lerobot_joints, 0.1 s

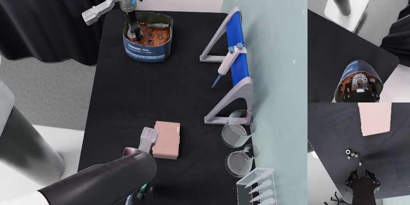R joints 101 24 -129 -76 57 42 42, 472 -142 73, 1 4 -100, 99 -16 0, 28. L joints -109 75 126 -97 21 -32 -64, 372 434 115, 7 9 -99, -53 85 4, 57. Camera 533 -286 888, -6 48 -88, 99 12 0
{"right_j1.pos": 101.1, "right_j2.pos": 23.8, "right_j3.pos": -128.6, "right_j4.pos": -75.6, "right_j5.pos": 57.1, "right_j6.pos": 42.2, "right_j7.pos": 42.3, "right_grip.pos": 40, "left_j1.pos": -109.3, "left_j2.pos": 75.3, "left_j3.pos": 126.1, "left_j4.pos": -97.2, "left_j5.pos": 20.7, "left_j6.pos": -32.3, "left_j7.pos": -64.0, "left_grip.pos": 82}

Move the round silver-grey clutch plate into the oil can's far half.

{"right_j1.pos": 99.4, "right_j2.pos": 8.2, "right_j3.pos": -133.8, "right_j4.pos": -64.5, "right_j5.pos": 54.5, "right_j6.pos": 50.5, "right_j7.pos": 49.9, "right_grip.pos": 33, "left_j1.pos": -109.6, "left_j2.pos": 75.4, "left_j3.pos": 125.9, "left_j4.pos": -97.3, "left_j5.pos": 20.7, "left_j6.pos": -32.3, "left_j7.pos": -64.1, "left_grip.pos": 22}
